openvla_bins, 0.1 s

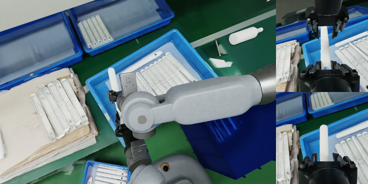R -87 -7 623, -31 -19 93, 94 -19 28, 44. L -74 80 632, -33 -60 73, 94 -19 27, 27. Camera 760, -1 -32 -95

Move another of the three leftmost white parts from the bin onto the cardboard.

128 129 129 128 128 128 113 118 130 128 128 129 126 0
